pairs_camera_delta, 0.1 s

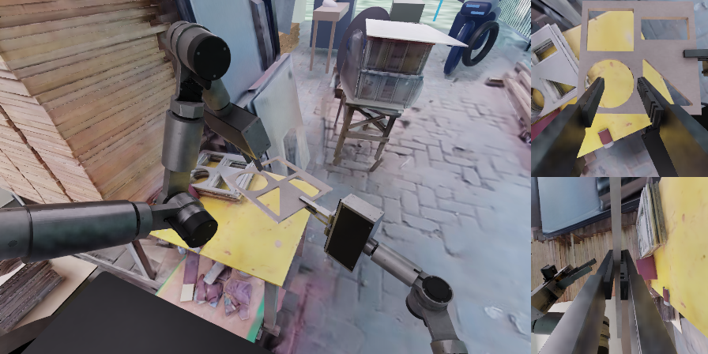R 96 62 628, -69 -47 56, -8 81 57, 6. L -29 -34 615, 29 53 79, 68 47 -56, 35. Base. Head 23 40. Camera 590, 0 -77 -64

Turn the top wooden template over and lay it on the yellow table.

R: position x=+1 y=+2 z=-4 rotation rx=-7.3 ry=-4.8 rz=+6.5 grip=-6 | L: position x=-19 y=-26 z=-3 rotation rx=+2.1 ry=+1.5 rz=-1.7 grip=-1 | base forward=+0 left=+0 turn_left=+0.0 | head pan=-0.1 tilt=+0.0
